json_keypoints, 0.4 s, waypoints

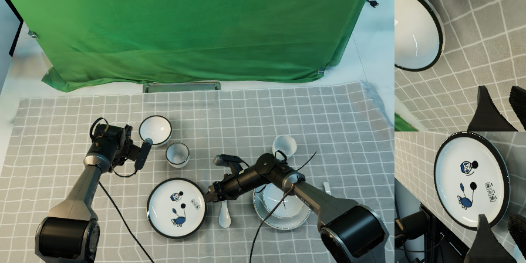R 249 15 76, -17 67 -72, 17 -70 -70, 28. L 381 290 98, 21 12 -97, -92 37 -15, 30. Camera 30 37 971, 44 2 -90, 1 -100 -2
{"right": {"points": [269.7, -65.4, 162.7, 244.9, 32.3, 93.3, 253.3, -1.4, 59.7]}, "left": {"points": [356.8, 275.5, 214.8, 358.7, 298.8, 94.5, 404.2, 280.3, 101.9]}}

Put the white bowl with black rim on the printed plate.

{"right": {"points": [252.0, -94.8, 189.5, 228.7, 3.2, 119.8, 237.3, -31.1, 86.0]}, "left": {"points": [375.0, 245.4, 211.9, 384.0, 250.4, 89.7, 429.4, 234.8, 102.5]}}
